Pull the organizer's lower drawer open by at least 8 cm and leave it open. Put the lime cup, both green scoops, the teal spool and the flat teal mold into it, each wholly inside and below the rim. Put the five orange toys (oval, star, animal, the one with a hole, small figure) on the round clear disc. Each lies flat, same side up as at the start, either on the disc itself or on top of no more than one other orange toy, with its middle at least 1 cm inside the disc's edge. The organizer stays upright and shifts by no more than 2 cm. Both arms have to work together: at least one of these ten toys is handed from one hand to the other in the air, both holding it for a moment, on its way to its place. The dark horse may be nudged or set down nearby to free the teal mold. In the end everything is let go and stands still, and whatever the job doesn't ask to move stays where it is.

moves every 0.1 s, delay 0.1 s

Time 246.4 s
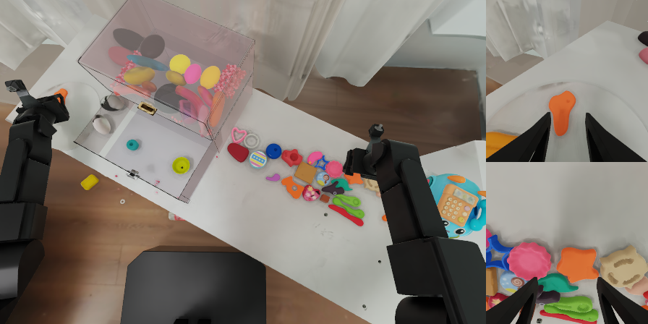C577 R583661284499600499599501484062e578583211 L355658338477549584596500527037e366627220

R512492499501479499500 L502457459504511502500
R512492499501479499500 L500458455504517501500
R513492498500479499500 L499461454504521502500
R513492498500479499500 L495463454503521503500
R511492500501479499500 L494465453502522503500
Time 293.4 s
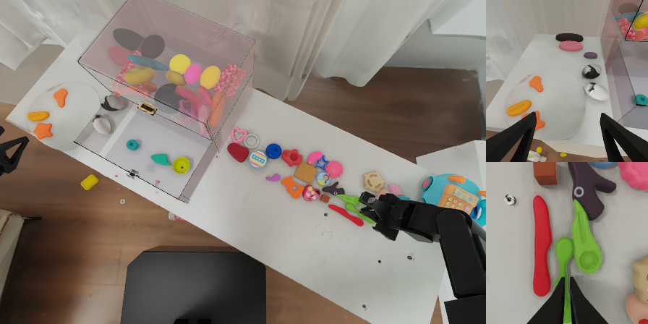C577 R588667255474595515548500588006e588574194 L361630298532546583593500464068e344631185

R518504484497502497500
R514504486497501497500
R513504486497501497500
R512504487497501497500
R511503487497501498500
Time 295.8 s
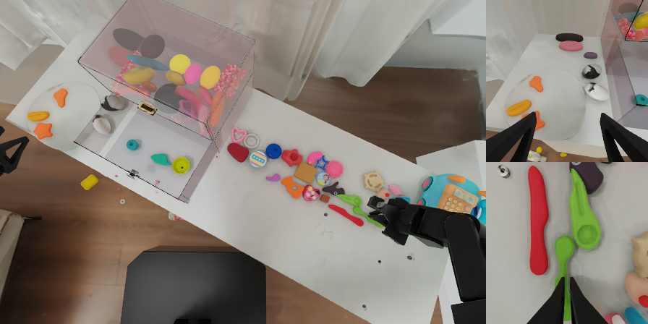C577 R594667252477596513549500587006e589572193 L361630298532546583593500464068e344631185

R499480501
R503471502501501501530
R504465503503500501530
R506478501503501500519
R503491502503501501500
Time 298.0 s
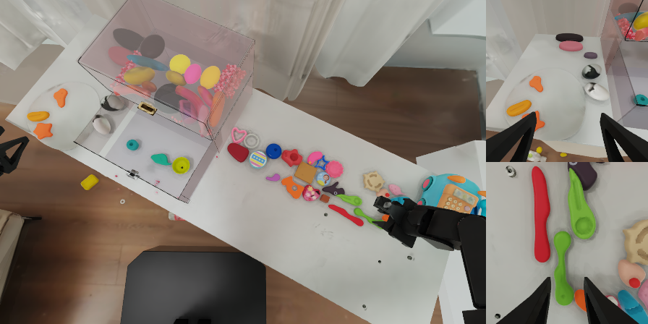C577 R595663252477597513550500587035e589571191 L361630298532546583593500464068e344631185

R497510499
R499509498
R501510497
R502510497
R502511496
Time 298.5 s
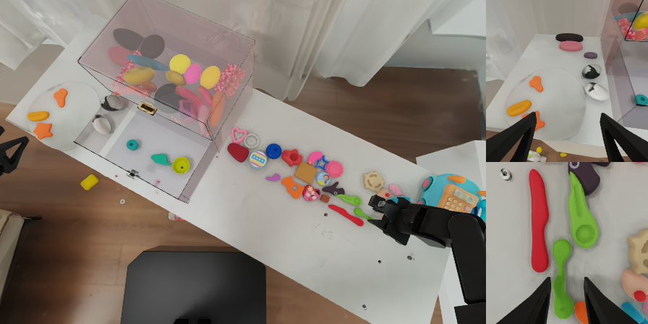C577 R594666253477596514549500587035e589572193 L361630298532546583593500464068e344631185

R502510496
R502509496
R502509496
R502507496
R502505496
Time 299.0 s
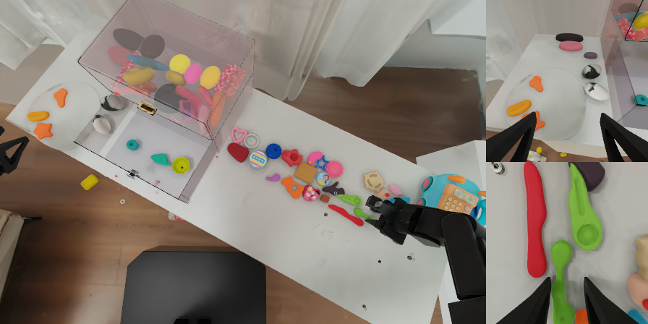C577 R594669253477596514550500587035e588574194 L361630298532546583593500464068e344631185

R502503497
R502503496
R501503497
R500502498
R501502498
R500502498
R500502498499499500495
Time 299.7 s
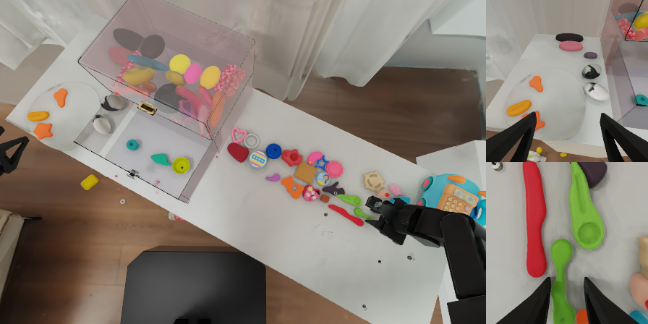C577 R594669252477596513550500587035e588574194 L361630298532546583593500464068e344631185

R500502498499499500495
R501502499500500499490
R501502499500500499490
R500502499500500499490
R500500499500500499490
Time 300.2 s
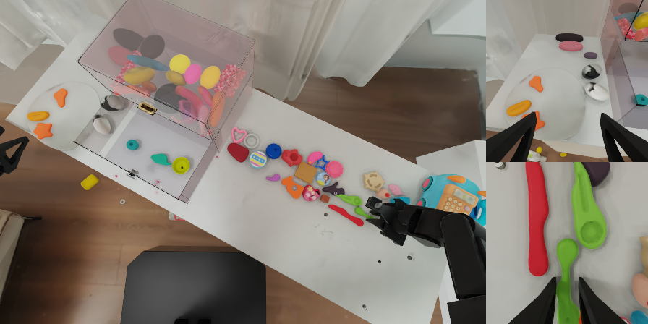C577 R594669252477596513549500587022e588574194 L361630298532546583593500464068e344631185

R501500499500500500490
R500500499500500500490
R500500500500500500495
R500500500500500500495
R500500500500500500495
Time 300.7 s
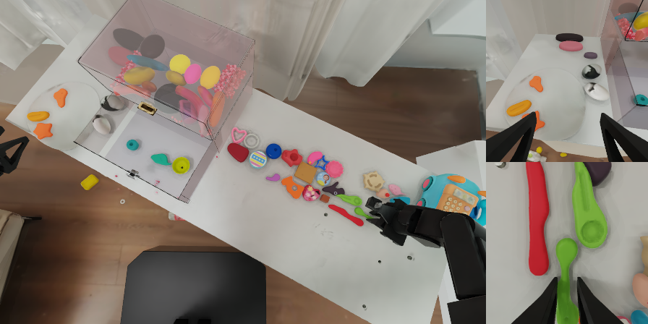C577 R594669252477597512549500587021e588574194 L361630298532546583593500464068e344631185

R500500500500500500505
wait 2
R499488504502500500500
R499477507503500500500
R494463509504500501500
R490453509504500502500
R475457510504499501500
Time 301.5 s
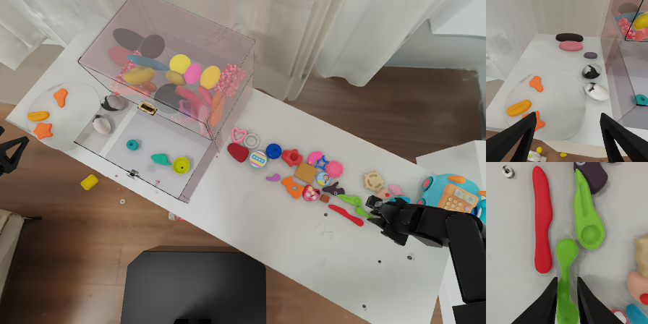C577 R593664252478597511549501587021e589572192 L361630298532546583593500464068e344631185

R459466511503499501500
R438476509502496502500
R430480510502496502500
R427481507501496502500
R427483507501495502500
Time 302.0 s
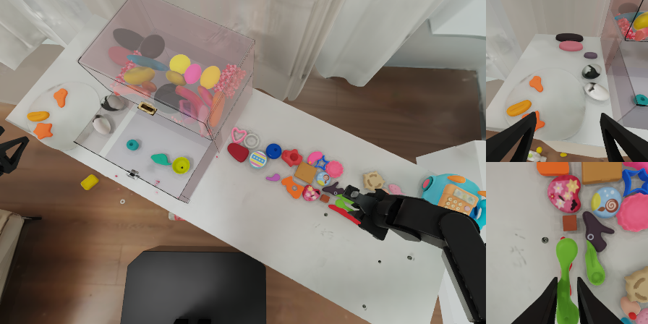C577 R571654256479597512551500586021e590568189 L361630298532546583593500464068e344631185

R425482509501495502500
R420481512502495503500e494516516
R418479512503494504500e492520521
R419478511503495505500
R423478510502495503500
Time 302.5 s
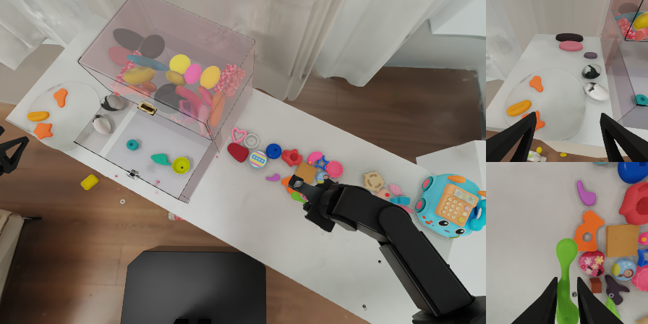C577 R537649261481598510550501587021e586575197 L361630298532546583593500464068e344631185

R422477511502495503500
R422476512502495503500
R424478510502495503500
R425477510502495503500
R426477510502495503500
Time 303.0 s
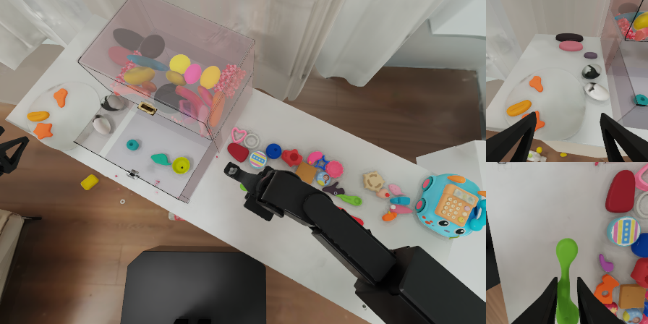C577 R506643266480598510548501588020e576583214 L361630298532546583593500464068e344631185

R427479512502496503500
R429482513502496502500
R433486520502497501500
R437489528e447487545
R441492535e445480542
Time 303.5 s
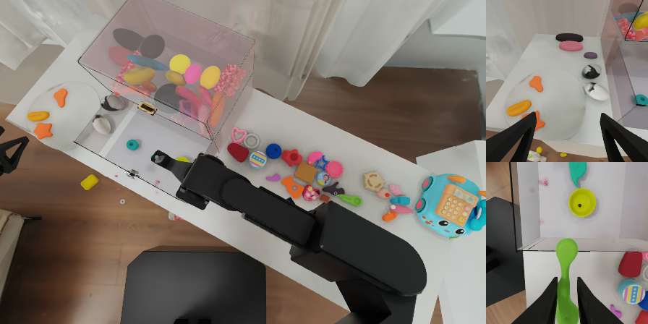C577 R471637272477597510543501590020e554590235 L361630298532546583593500464069e344631185

R444493536501499499500
R442496537
R441496536
R449502533e442483521
R457508531e448484515
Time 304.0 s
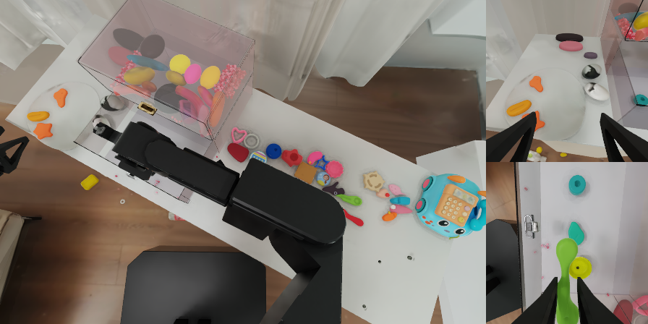C577 R441637286476597510542501591020e526586250 L361630298532546583593500464069e344631185

R479525523
R489537517
R499548508
R501551504
R501538503
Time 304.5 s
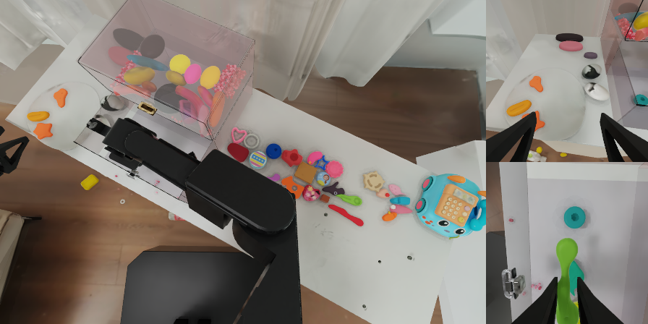C577 R430654293477597511543500591020e509588253 L361630298532546583593500464069e344631185

R501527504
R501514505
R501508504
R500501503
R500498503
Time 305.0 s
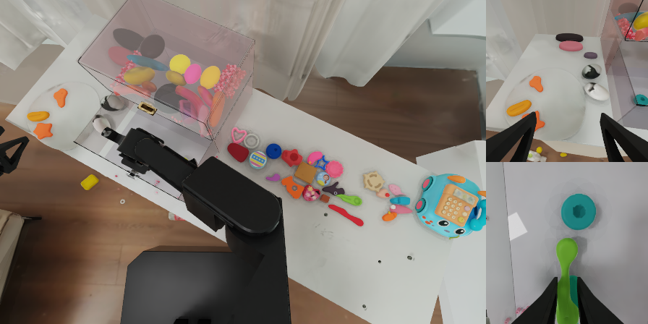C577 R430665294477597510543501590020e506593252 L361630298532546583593500464069e344631185

R500497502
R500497502
R500497502501499500514
R499497502500499500514
R500497502500500500510
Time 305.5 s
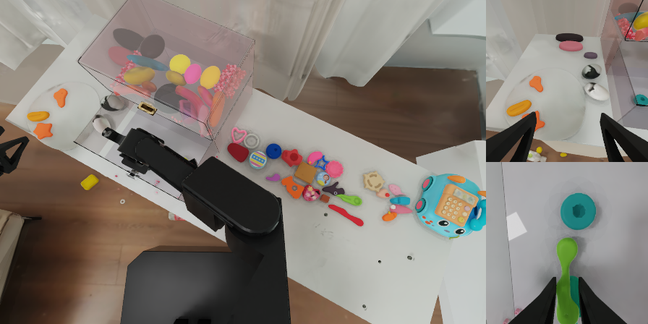C577 R430665294478597510543500590028e506593252 L361630298532546583593500464069e344631185

R500497503e501502499
R499497501
R499498501
hold
hold
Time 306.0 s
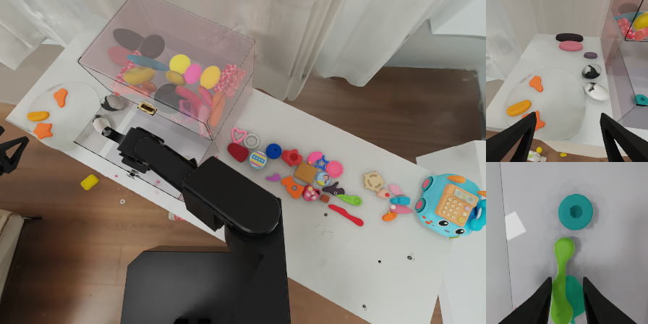C577 R431665294478597511543500590033e506594252 L361630298532546583593500464069e344631185

hold
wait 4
R501486503501500501500
R501472505502500502500
R502454505502500503500
R504439505
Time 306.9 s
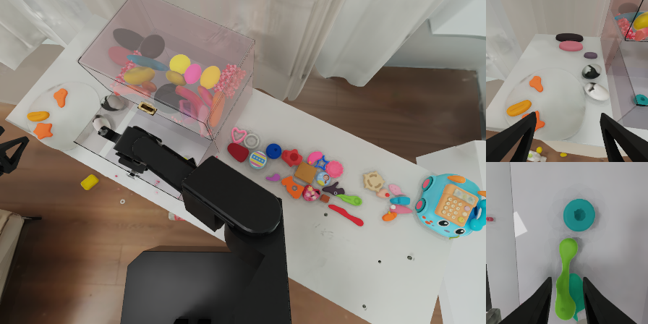C577 R429660294477597510542501591033e507592252 L361630298532546583593500464069e344631185

R510438502
R512442496502499501500
R525459485501498500500
R537472480501498500500
R552489472
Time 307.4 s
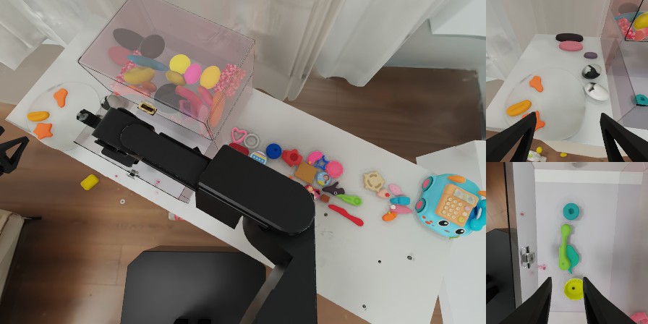C577 R436637292477597511543500590033e519583253 L361630298532546583593500464069e344631185

R558498468500498500500
R560502463499497500500e564492477
R560501463499497500500e562487473
R562499467500497499500
R561498470
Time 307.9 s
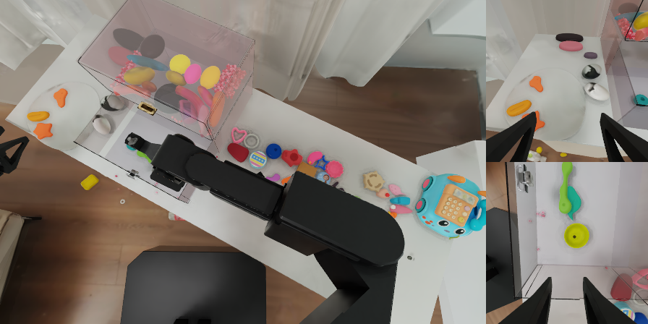C577 R464636278477597510542500591033e547581243 L361630298532546583593500464069e344631185

R562503475500498500508
R564508479499498500508
R567511487499500499505
R569512492
R570514495499501499500
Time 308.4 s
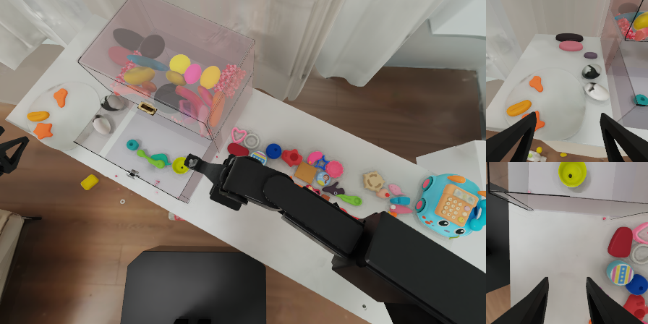C577 R493638270475596510537500593040e570576225 L361630298532546583593500464069e344631185

R572516497
R576517499499503497500
R575517497499503497500
R574516497499503498500
R576516496499503498500e515498471
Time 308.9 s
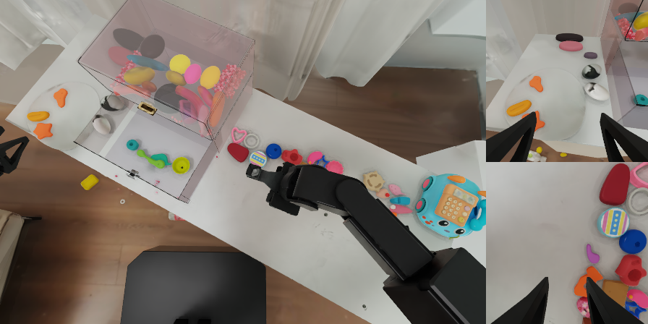C577 R523644268474596509533500594040e582571209 L361630298532546583593500464069e344631185

R577516497499503498500e512499475
R575514499500504499500
R576510501500504498500
R576509499500504498500
R574513498500504498500
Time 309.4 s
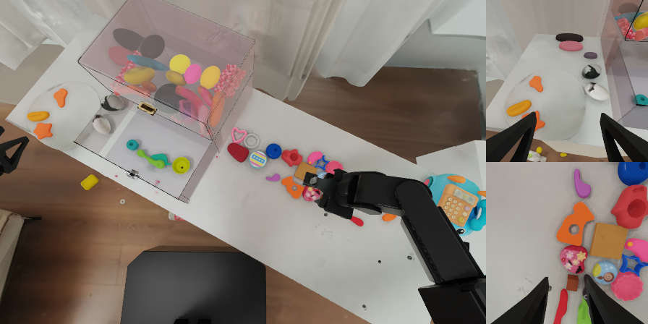C577 R555652266475596507530501596040e586571201 L361630298532546583593500464069e344631185

R572513497500504499500
R556515498500505499500
R541516499500505499500
R518516499
R502513502
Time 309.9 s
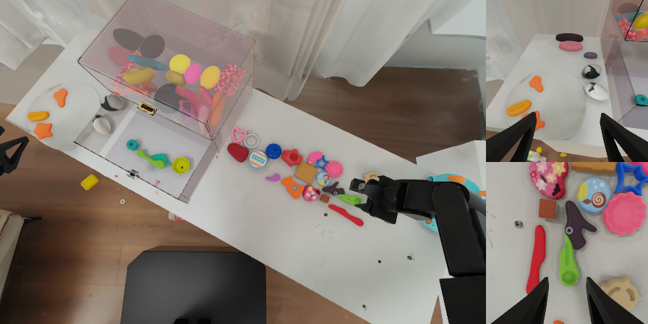C577 R582659264477597508533500594040e586572200 L361630298532546583593500464069e344631185

R500507500
R501504499
R502501499
R502501499
hold
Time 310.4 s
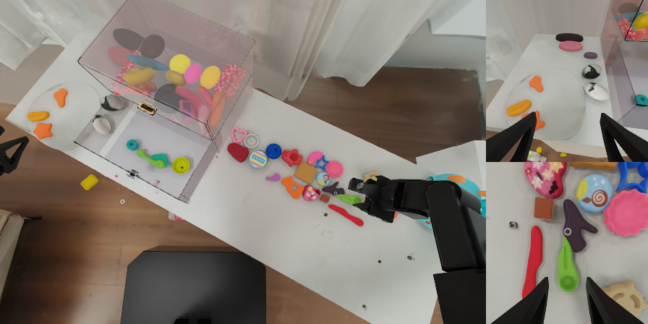C577 R582661264476597508533501594040e585573202 L361630298532546583593500464069e344631185

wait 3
R499503500
R498506501
R497508500
R496509500
R498509499
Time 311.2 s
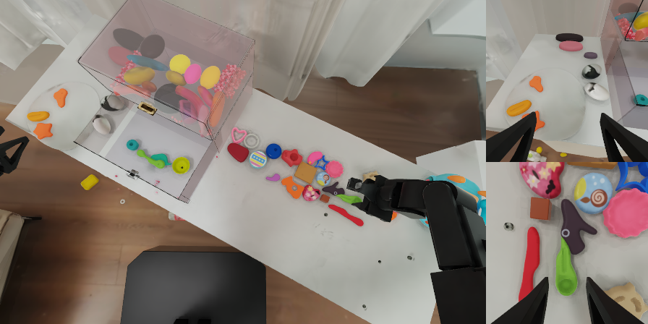C577 R582663265476597508533500594040e585574202 L361630298532546583593500464069e344631185

R498509499
R498509499
R497509500
R498507499
R499506499
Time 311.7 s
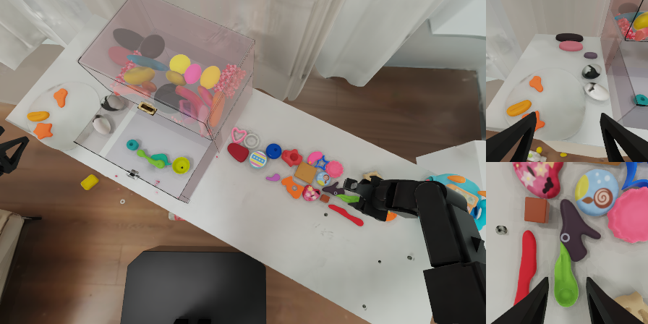C577 R581666265476597508533500594040e584576204 L361630298532546583593500464069e344631185

R500507499
R499509498
R498509498
R499508499
R500507499
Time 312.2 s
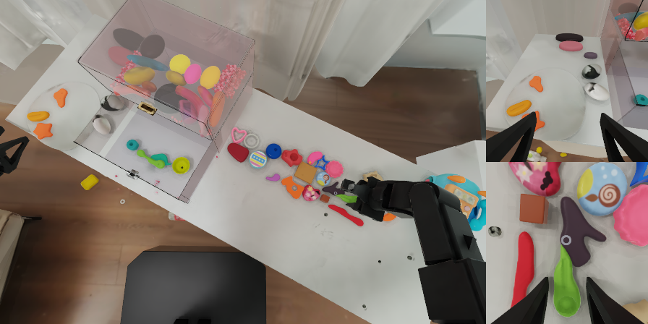C577 R581669265476597508533500594040e583577205 L361630298532546583593500464069e344631185

R499506499
R500500500500500500500
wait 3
R500500500500500500495
R500500500500500500495
R500500500500500500490
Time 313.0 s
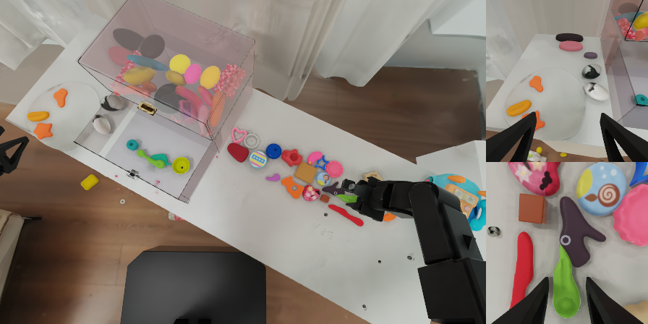C577 R581669265475597508533500594038e583577205 L361630298532546583593500464069e344631185

R501500501500500500490
R501500500500500500490
R501500501500500499490
R500500501500500499490
R499500501500500500490
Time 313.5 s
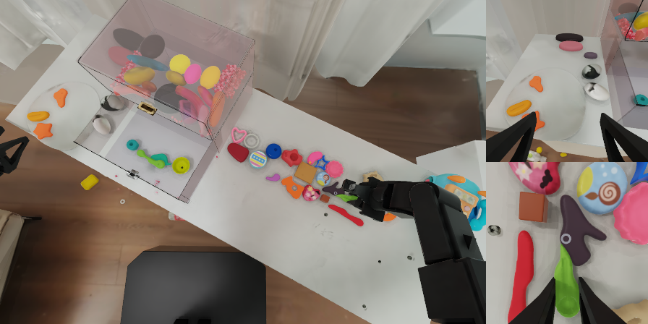C577 R581669265476597508533500594023e583577205 L361630298532546583593500464069e344631185

R498500500500500500495
R498501500500500500495
R498500500500500501495
R498500500500499501505
hold
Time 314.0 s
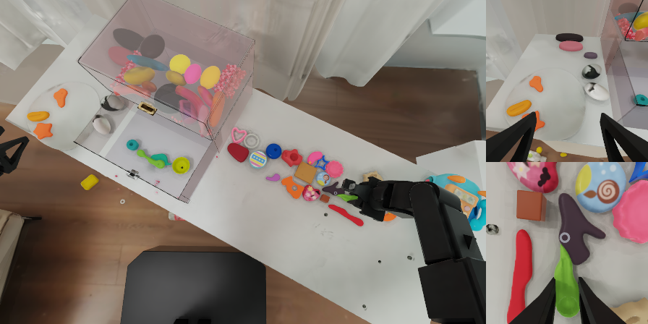C577 R581669265476597508534500594023e583577205 L361630298532546583593500464069e344631185

hold
hold
R498501500
hold
hold
R498489504502500500500
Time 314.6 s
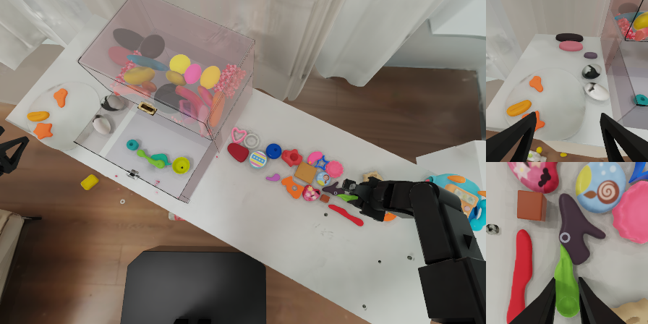C577 R581669265476597508534500594023e583577205 L361630298532546583593500464069e344631185

R498477507503500501500
R495464506503500502500
R494455505503501501500
R482458500503502500500
R466465497503502501500
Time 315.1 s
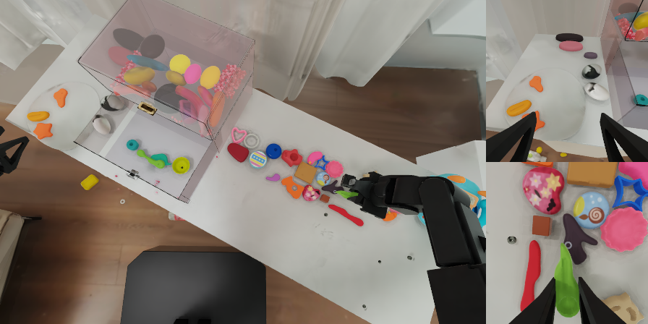C577 R577659267476597508534500594023e585574203 L361630298532546583593500464069e344631185

R446475494501499501500
R437479492
R433482490500498501500
R434482488499499501500
R435479490
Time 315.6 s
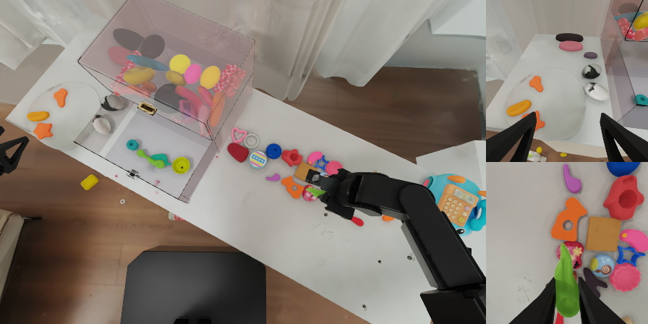C577 R550650266477597509538500593023e586571199 L361630298532546583593500464069e344631185

R431477494501498502500e496510508
R427476496502497503500e492514514
R423476496502497504500
R427477494501498503500
R428476495501498503500
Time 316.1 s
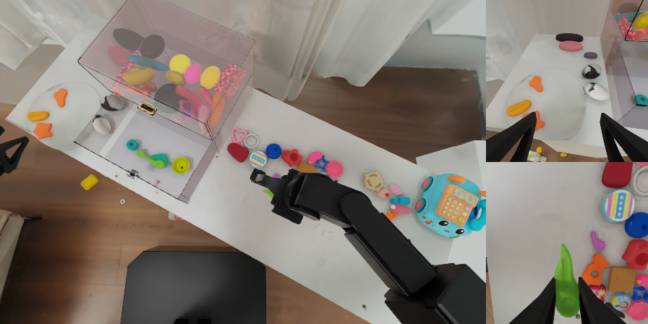C577 R520642264479597509541501591023e582576206 L361630298532546583593500464069e344631185

R428473496502498503500
R429473496502498503500
R432475498502498503500
R433477502502498502500
R440485516e457496545
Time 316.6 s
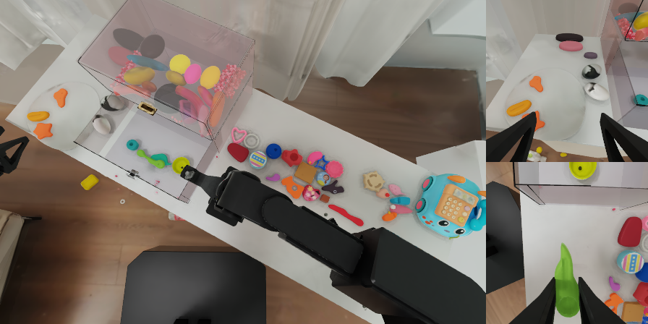C577 R487634263478597509542501591023e568582225 L361630298532546583593500464069e344631185

R446492528502499502500e454489543
R459503545500503499500
R463510554499504500500
R466516554499505500500
R471518551499506499500e455493524
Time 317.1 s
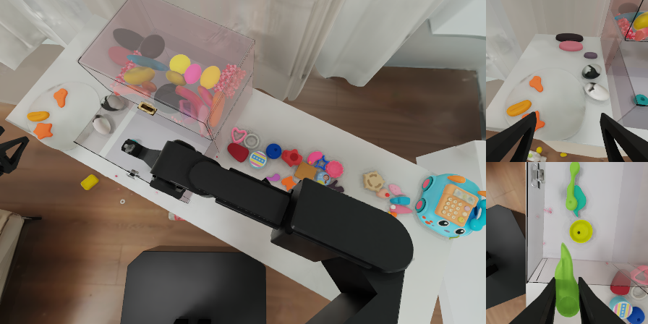C577 R460633278476596511539500592023e546582243 L361630298532546583593500464069e344631185

R483529538500505499500e466498515
R492538528500504499500
R502547515499503499500
R504554506497503499500
R505544502498502499500
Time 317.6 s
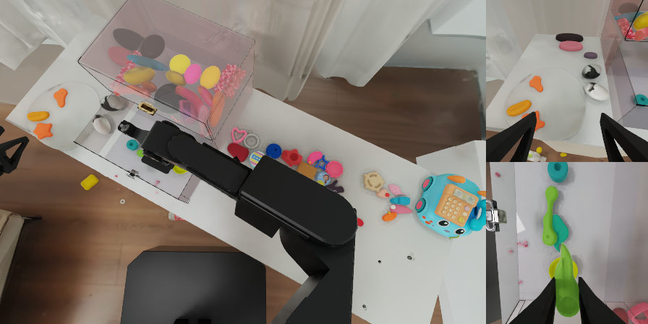C577 R450649291476596512541499591023e530584250 L361630298532546583593500464069e344631185

R505532504
R504518504
R504512504
R504507502
R504504502e502507497
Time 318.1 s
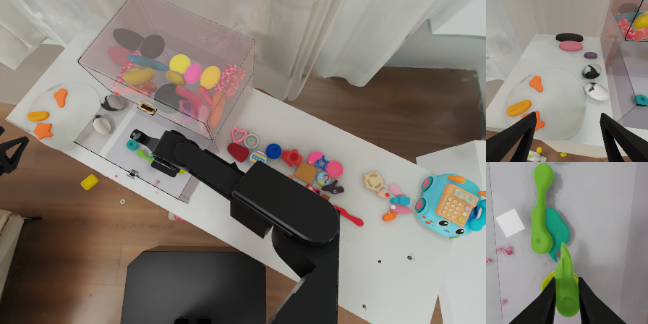C577 R451661291477597511542500591023e527590249 L361630298532546583593500464069e344631185

R503502502
R502501501
R502498503500502501514
R502498504500502501514
R502499502500501501510
